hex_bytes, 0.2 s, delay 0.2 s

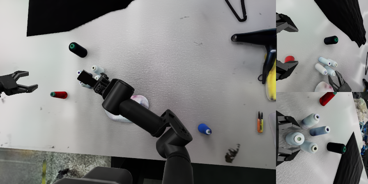R -338 705 121, -55 72 42, 61 0 79, 55. L -654 601 113, 44 81 38, 66 0 -75, 83. Camera 792, -16 98 7, 99 16 0

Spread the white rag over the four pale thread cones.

7798435FA7DF76990278486EA3090A8DB7036AA532
